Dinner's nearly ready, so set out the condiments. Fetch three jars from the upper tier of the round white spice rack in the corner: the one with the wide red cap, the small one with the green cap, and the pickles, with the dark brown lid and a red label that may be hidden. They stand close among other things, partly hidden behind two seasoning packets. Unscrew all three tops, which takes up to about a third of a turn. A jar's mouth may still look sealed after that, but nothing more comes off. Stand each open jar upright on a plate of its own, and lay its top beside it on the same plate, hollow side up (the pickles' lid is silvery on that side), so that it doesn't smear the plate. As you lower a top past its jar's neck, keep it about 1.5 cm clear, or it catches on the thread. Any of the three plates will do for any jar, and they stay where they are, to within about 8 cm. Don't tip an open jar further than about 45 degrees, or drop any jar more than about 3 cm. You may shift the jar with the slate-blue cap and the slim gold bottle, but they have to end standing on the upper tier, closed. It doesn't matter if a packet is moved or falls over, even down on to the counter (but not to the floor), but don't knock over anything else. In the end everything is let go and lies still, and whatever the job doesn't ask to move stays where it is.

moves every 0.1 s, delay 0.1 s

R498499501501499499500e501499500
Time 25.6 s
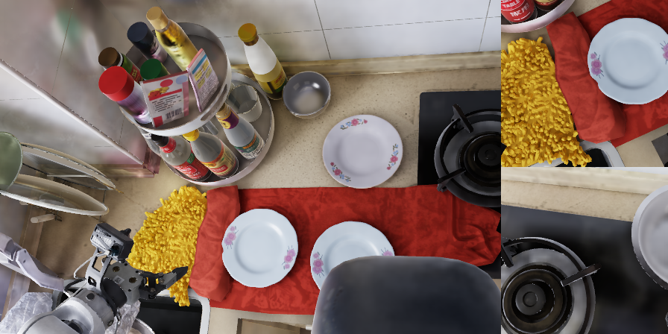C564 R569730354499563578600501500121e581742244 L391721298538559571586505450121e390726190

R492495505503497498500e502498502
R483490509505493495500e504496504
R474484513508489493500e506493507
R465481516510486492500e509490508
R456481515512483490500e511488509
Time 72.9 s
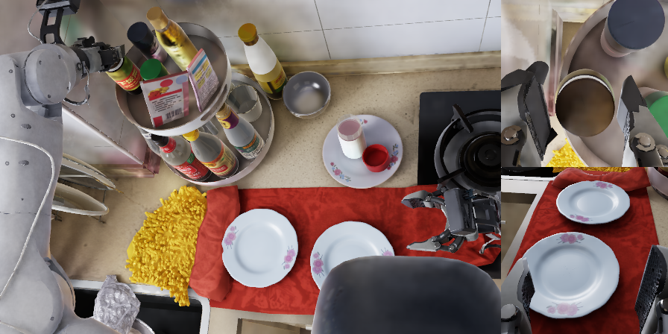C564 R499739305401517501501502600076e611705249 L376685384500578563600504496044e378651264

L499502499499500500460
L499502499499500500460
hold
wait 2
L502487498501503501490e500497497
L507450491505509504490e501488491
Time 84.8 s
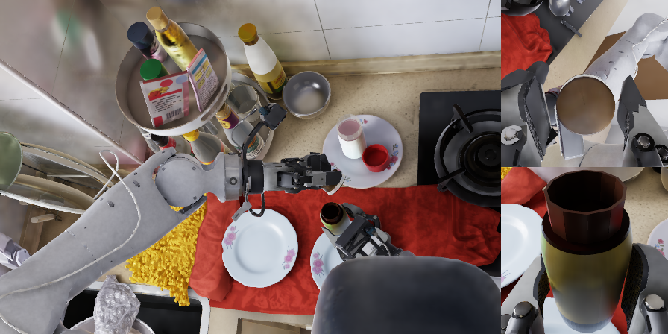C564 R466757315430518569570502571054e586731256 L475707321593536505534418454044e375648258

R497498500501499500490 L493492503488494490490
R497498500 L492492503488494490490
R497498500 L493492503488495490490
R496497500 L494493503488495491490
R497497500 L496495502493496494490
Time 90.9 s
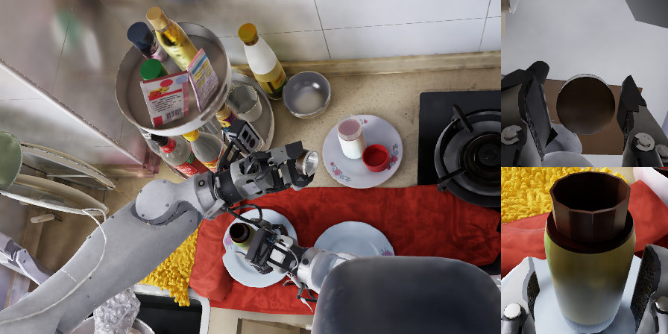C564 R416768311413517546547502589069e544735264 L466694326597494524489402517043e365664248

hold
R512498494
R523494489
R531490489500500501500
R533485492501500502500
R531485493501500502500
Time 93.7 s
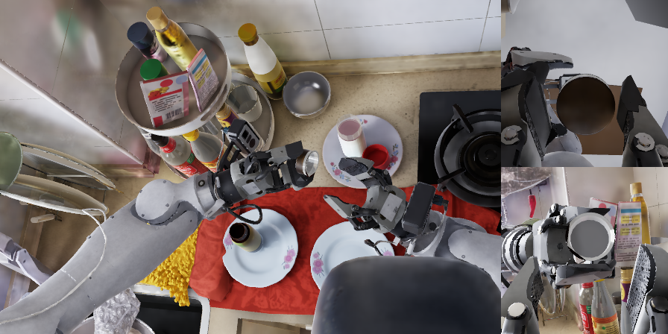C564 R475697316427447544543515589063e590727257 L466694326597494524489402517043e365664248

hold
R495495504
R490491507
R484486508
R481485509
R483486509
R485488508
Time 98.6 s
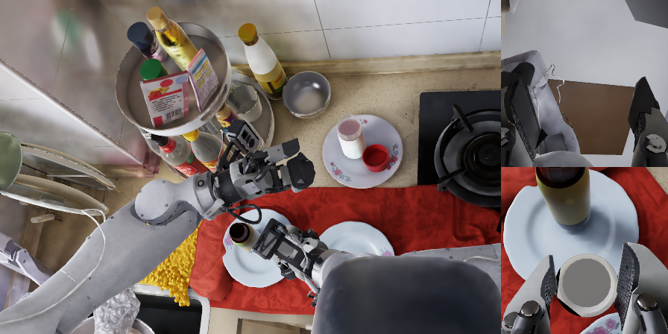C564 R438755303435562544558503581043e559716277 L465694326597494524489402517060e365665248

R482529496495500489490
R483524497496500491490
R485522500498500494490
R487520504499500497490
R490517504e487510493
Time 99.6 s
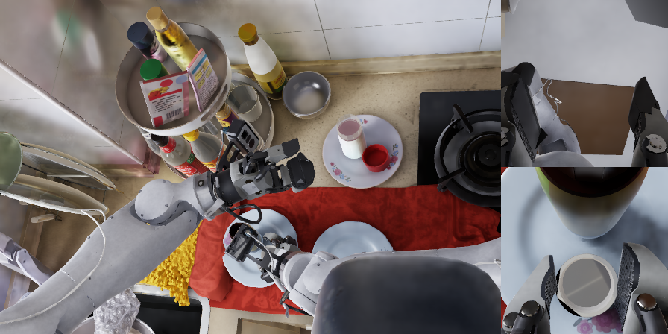C564 R427773303446574540559500581043e540719276 L465694326597494524489402517060e365665248

R498505502
R498505502
R498506503
R498507503
R499504502500500499514
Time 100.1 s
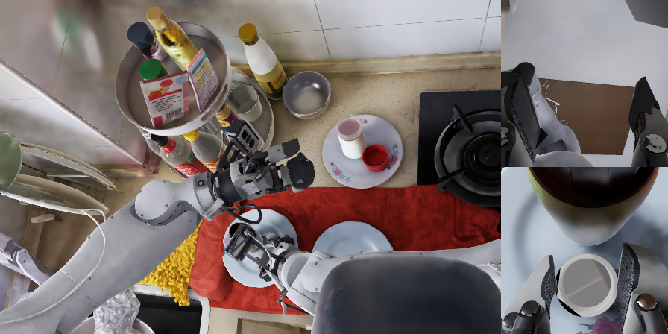C564 R425776304446574540559500581043e539720275 L465694326597494524489402517060e365665248

R499502501500500499514
R500501501500500500512e500504498
Re501504498
hold
hold
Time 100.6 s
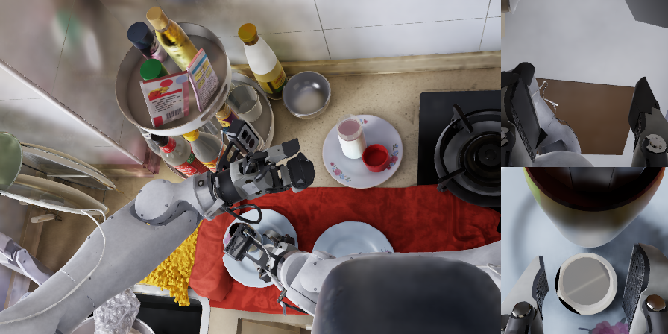C564 R425777304446574540559500581056e538721274 L465694326597494524489402517060e365665248

hold
hold
R504489498
R508478495
R513466492500499501500
R518461491500498501500
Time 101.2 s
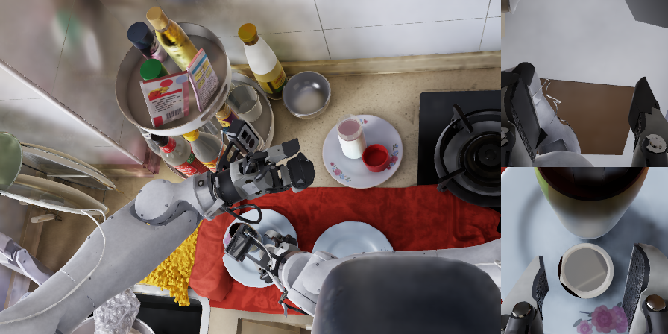C564 R428771303446574539559500581056e542719276 L465694326597494524489402517060e365665248

R525466496502496504500
R530475500502494506500
R533484502501494506500
R533485503502494507500
R535488504502493507500
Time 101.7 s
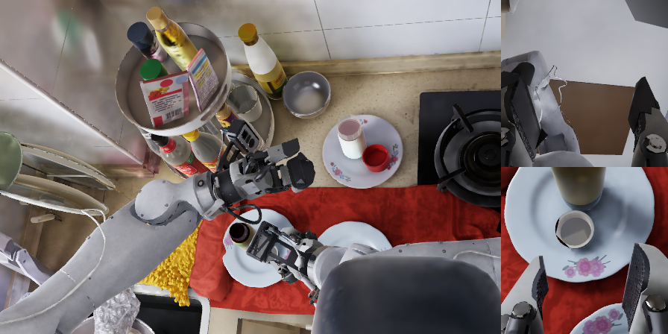C564 R440758301436568535550503586056e560715278 L465694326597494524489402517060e365665248

R538489505502493507500
R525493505501497504500
R525494504501497504500
R529489501502493507500
R538489505502493507500
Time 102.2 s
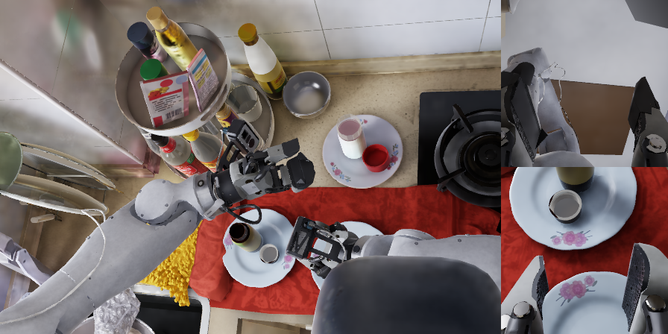C564 R454753301425559529539505592056e580714273 L465694326597494524489402517060e365665248

R525494505501497504500
R524494505501497504506
R528489501502492507506
R537489506502493507500
R525494506502498504500
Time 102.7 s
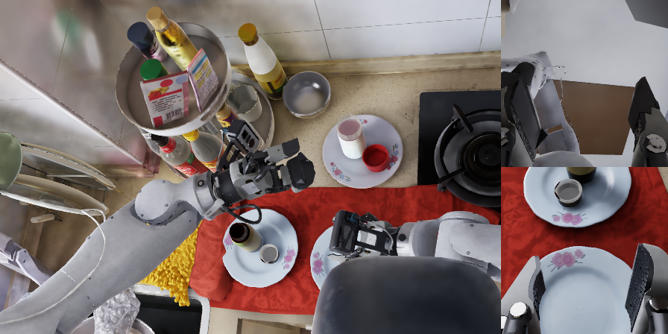C564 R468748302415549520526506597061e596711264 L465694326597494524489402517060e365665248

R525494506502497504500
R529490501502493506500
R537490508502494506500
R524494507501497504500
R523495507502498504500
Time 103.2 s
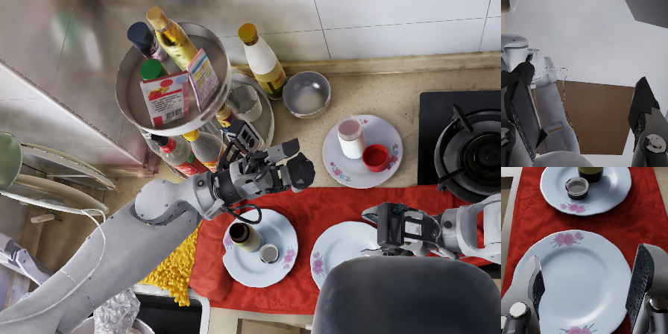C564 R482743303409540512515505599061e606707255 L465694326597494524489402517060e365665248

R524493502502494505500
R526495506501496504500
R521495505501497503500
R515496504501498502500
R512497504501499502500
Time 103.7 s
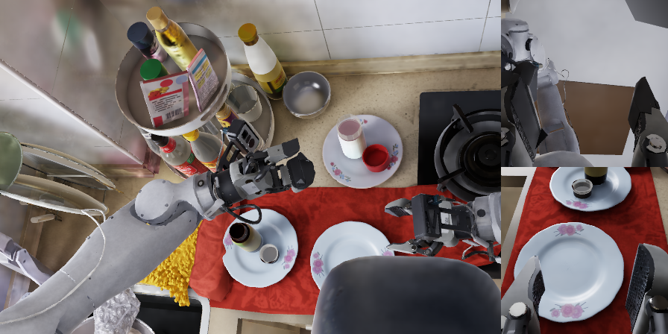C564 R492740304406533505506503600061e610705250 L465694326597494524489402517060e365665248

R511497502501498502500
R510498502501498502500
R508499502
R507499501500499501500
R507498501500498502500
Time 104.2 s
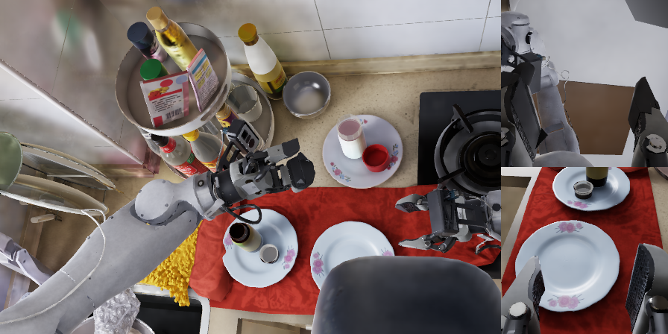C564 R497738305404529502503502600061e611704249 L465694326597494524489402517060e365665248

R508499502
R505500501
hold
hold
hold
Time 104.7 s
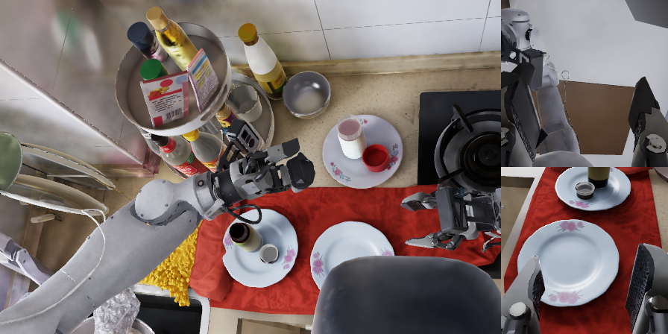C564 R499738305404528501501502600061e611704248 L465694326597494524489402517060e365665248

hold
L499498501502500501500e500500500
L497491504508502504500e501499501
L493482509516504507500e501497501
L488472513523505511500e502496502
L482467517528505515500e502494501
L476460522532504519500e502493501
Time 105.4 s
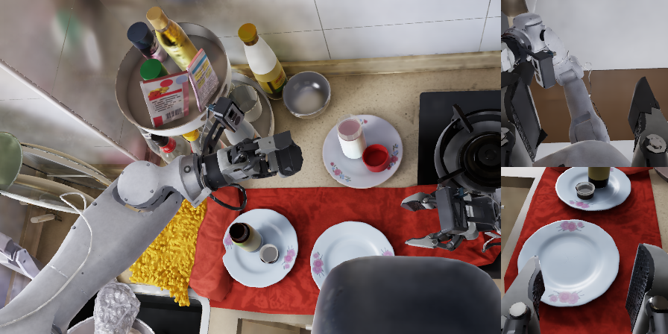C564 R499738305404528501501502600061e611704248 L462686329599501517503400491060e365664248

L468454526533501522500e502492501
L459448529533498523500e502491500
L450442531532495524500e503491501
L441438531530492524500e503491501
L435434527527488521500e503491500
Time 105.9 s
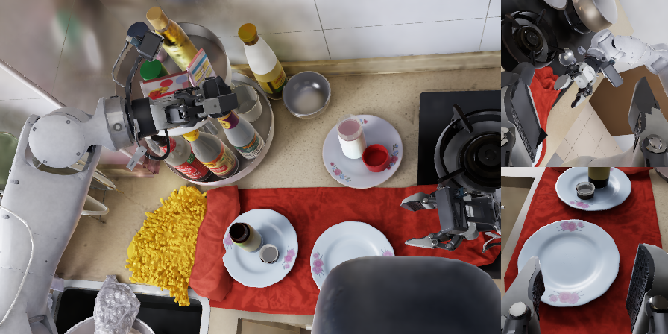C564 R499738305404528501501502600061e611704248 L441663343591532527542431441060e366660248

L430434521523485518500e502492498
L428436513519483515500e502493498
L430441506515483512500e502493498
L437450499511485508500e502494499
L448460496508487505500e502495499
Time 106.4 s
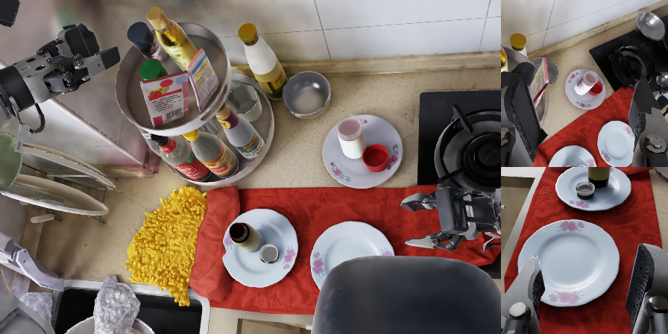C564 R499738305404528501501502600061e611704248 L404634351566542562575470440060e367656247

L461471495506490503500e501496499
L479482496504495501500e501498499
L493492498e500499500
L499498500
hold
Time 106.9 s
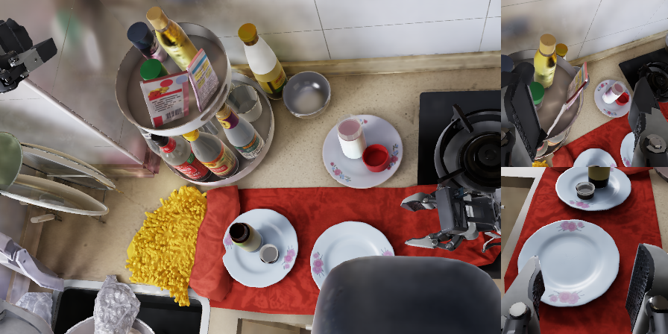C564 R499738305404528501501502600061e611704248 L389624349557539573582477448060e367655247

hold
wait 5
L501511511498499503500e502498504
L502542537495498511500e508494515
L503582561490500519500e515491529
L503616567485502524500e522493540
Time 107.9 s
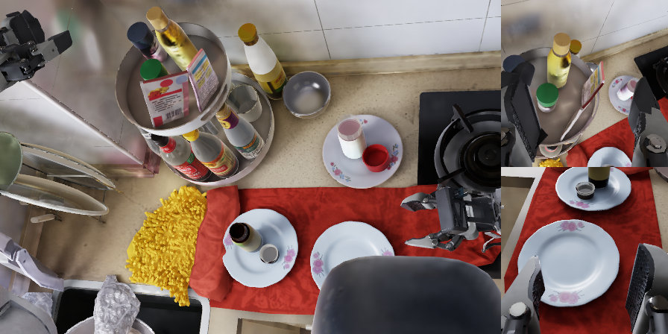C564 R499738305404528501501502600061e611704248 L390634360552547572585485449060e370654251

L502627556484505526500e524499543
L502615535485508522500e522504538
L501577517489506514500e515505525
L498533506495501506500e506503510
L499506502
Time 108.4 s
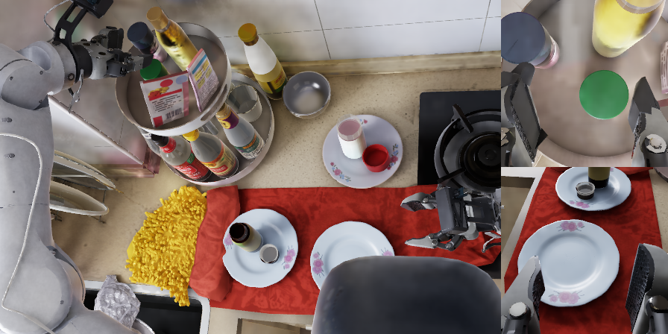C564 R499738305404528501501502600061e611704248 L392683380536576555581504442060e379653268

hold
hold
hold
L503503498
L505505496
L504504497
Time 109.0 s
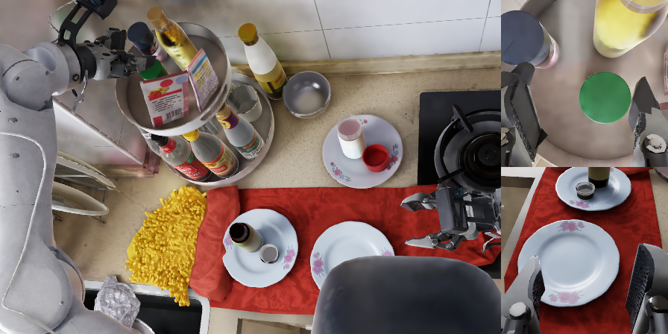C564 R499738305404528501501502600061e611704248 L393685380535576555582504442060e379653268

L503504498
L504505498
L504505497
L503505498
L501505499
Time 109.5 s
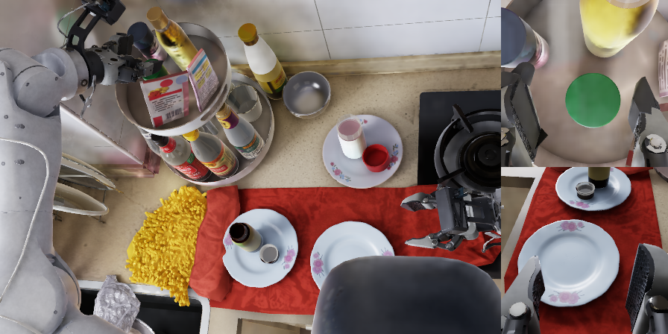C564 R499738305404528501501502600061e611704248 L395687379535576555582504442060e377654266

L501506499
L501505499
L501505499
L500505500
L500505500
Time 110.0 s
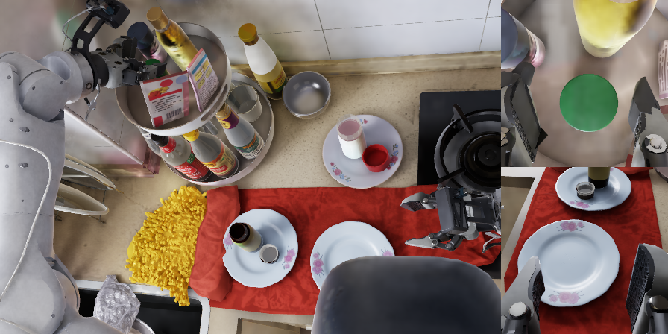C564 R499738305404528501501502600061e611704248 L396689378535576555581504442060e376655265

L499506500
L499506500
L500505500
L500505500
L500505500
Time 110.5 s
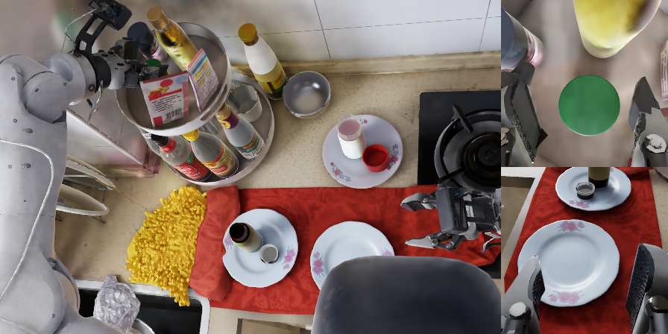C564 R499738305404528501501502600061e611704248 L396691379535576555581504442060e376655265

L499506499
L500506499
L500506500
L500504500
L499503500500500500460
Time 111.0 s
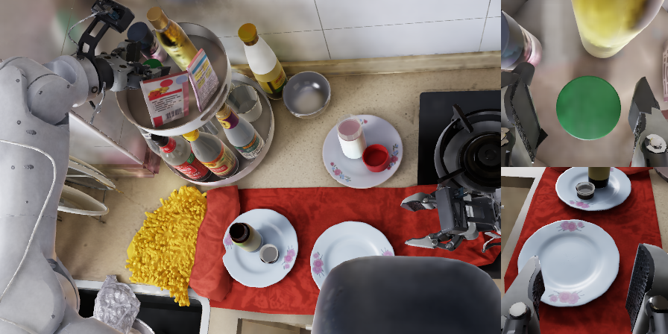C564 R499738305404528501501502600061e611704248 L396693379535576555581504442060e376656264

L499503500500500500460
L499503499499500500460
L500503499499500500460
L500503499499500500460
L500503500499500500460
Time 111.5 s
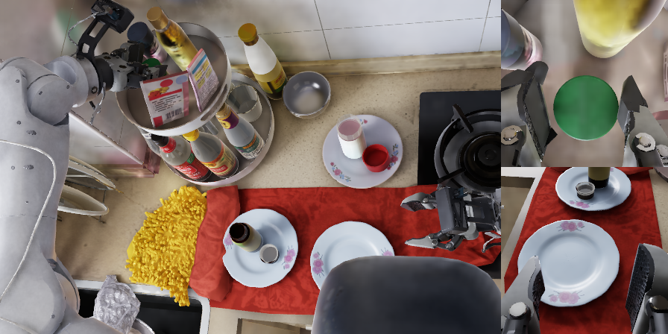C564 R499738305404528501501502600061e611704248 L396693379535576555582504442045e375656264

L500502500
L500502499
L500502499
L500502499
L500502499
L500502499
L500502499
L500502499
L500502499
L493474499503499497490e500495496
L479411494511496491490e500484489
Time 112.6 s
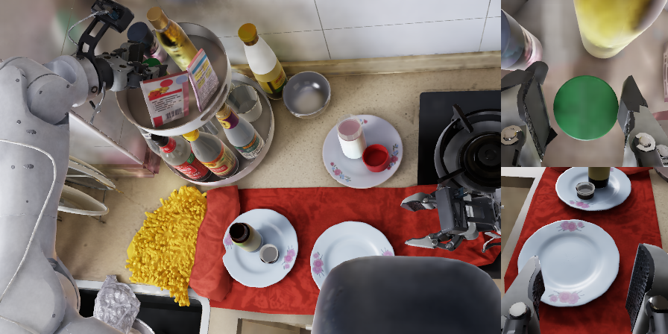C564 R499738305404528501501502600061e611704248 L396692378536576554582503442045e376655264

L468356485519494485490e500476481
L480396488516496489490e500483486
L488435488511498493490e500489490
L494470491504499497490e500495495
L497479497504499498490
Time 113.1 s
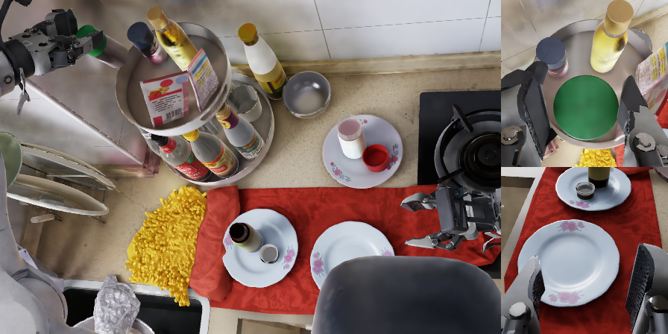C564 R499738305404528501501502600061e611704248 L386652372543559568585500447045e376649259

L501493500
L500494500
L500494500
L500494500
L501495500
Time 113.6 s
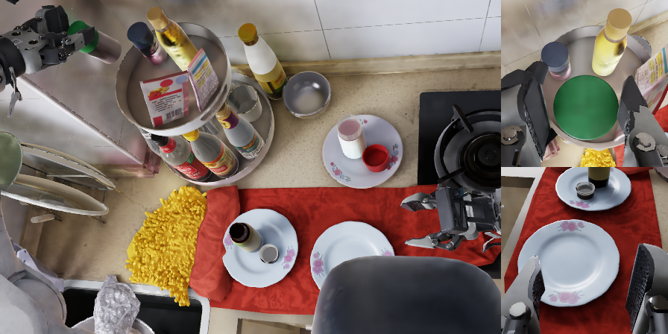C564 R499738305404528501501502600061e611704248 L385649372543558570585500448045e376649259

L501496500
L501497500
hold
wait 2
L512496498502504501490e500498498
L543489491505514502490e501492494
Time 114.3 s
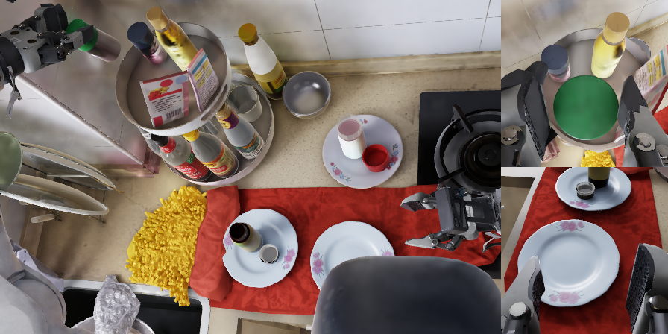C564 R499738305404528501501502600061e611704248 L386648372544557570585501447045e376648258

L576486479506524503490e502487489
L589489467506529502490e503484485
L578495462504526501490e502485485
L547501471501516500490e501490488
L518502487500507500490e500496495
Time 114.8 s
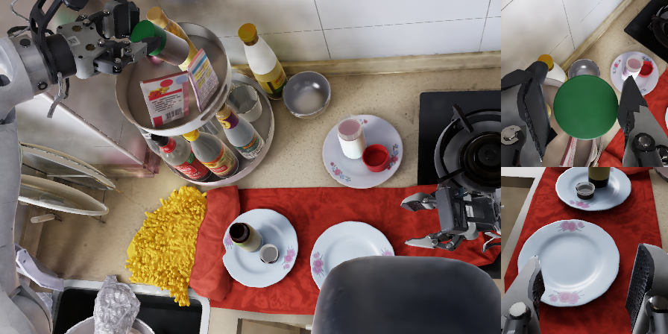C564 R499738305404528501501502600061e611704248 L422642358568551552557508418044e376642253

L502503497
L500503500
L500502500
L500502500
L500503500
L500502500
L499502501
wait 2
